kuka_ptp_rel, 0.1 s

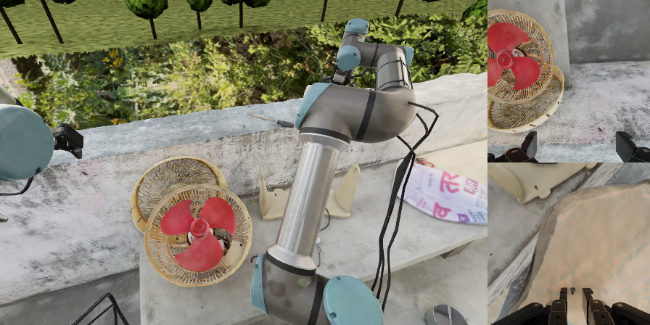R joints 54 -45 41 -102 -87 7, 781 -637 459, 24 -11 -96, 67 74 9, 20. L joints 72 -125 113 -103 -82 -17, 374 307 600, 44 0 -90, -1 100 0, 88. Camera -121 -1 937, 74 -17 -65, -23 -97 0

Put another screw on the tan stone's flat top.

R: PTP_REL {A1 0.07, A2 -0.72, A3 0.53, A4 0.35, A5 0.81, A6 -2.70}
R: GRIP(19.8)
